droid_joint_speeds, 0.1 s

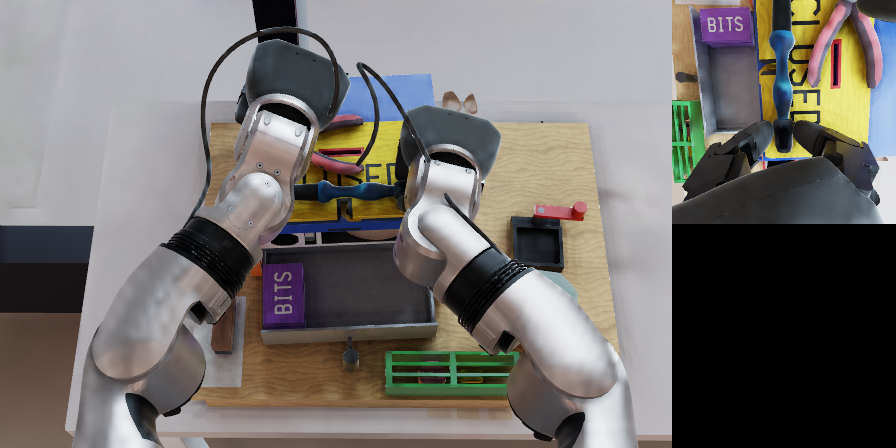R joints -76 -17 63 40 -2 54 14, 418 -41 140, -1 24 -97, 100 5 0, 18, tips -11 64 126, -11 90 123, -47 34 57. L joints -79 21 -61 49 35 18 -24, 452 63 180, 5 -3 -100, 90 -42 5, 16, tips 23 65 119, 27 87 123, 51 33 44. Camera 3 2 892, 45 3 -89, 4 -100 -1

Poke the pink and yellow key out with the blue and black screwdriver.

[-0.02, -0.01, -0.02, -0.02, -0.02, 0.00, -0.04, 1.00, 0.000, 0.000, 0.000, 0.000, 0.000, 0.000, 0.000, 0.000, 0.000, 0.00, 0.00, 0.00, 0.00, 0.00, 0.00, 0.00, 0.77, 0.000, 0.000, 0.000, 0.000, 0.000, 0.000, 0.000, 0.000, 0.000]
